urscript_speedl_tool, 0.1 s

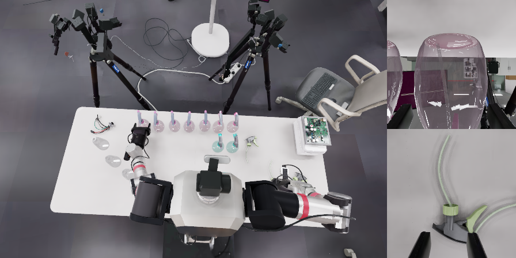R 525 1300 93, 1 96 28, 99 2 -11, 39. L -347 1299 476, 1 42 91, -100 1 1, 84. Camera 1386, 0 95 32, 100 0 0

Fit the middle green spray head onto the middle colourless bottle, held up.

speedl(in_tool([0.000, 0.000, 0.000, 0.00, 0.00, 0.00]), a=5) # right
rq_move(144) # right
speedl(in_tool([0.001, -0.005, 0.001, 0.01, 0.01, 0.03]), a=5) # left
rq_move(8) # left
